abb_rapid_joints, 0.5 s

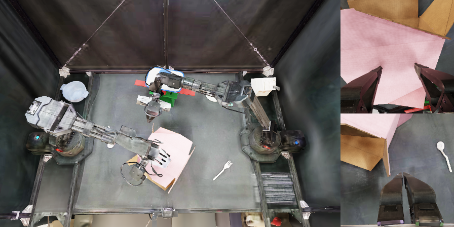R joints -22 38 -30 40 82 -113, 75 85 123, -58 27 -77, 17 96 21, 0. L joints -17 13 0 11 76 104, -90 45 152, 14 -10 -98, 57 82 0, 58. Camera -308 4 1033, 42 -2 -91, -2 -100 1
T_ROB_R: MoveAbsJ [-21.5,38.0,-29.9,40.5,82.1,-113.4], vmax, fine, tool0;
T_ROB_R: g_MoveTo 0.0;
T_ROB_L: MoveAbsJ [-17.1,12.9,-0.3,10.8,75.7,103.7], vmax, fine, tool0;
T_ROB_L: g_MoveTo 58.0;

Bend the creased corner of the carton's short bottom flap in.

T_ROB_R: MoveAbsJ [-21.5,30.5,-16.6,41.5,77.7,-118.0], vmax, fine, tool0;
T_ROB_L: MoveAbsJ [-16.8,13.5,0.1,10.8,76.1,103.4], vmax, fine, tool0;
T_ROB_L: g_MoveTo 58.3;
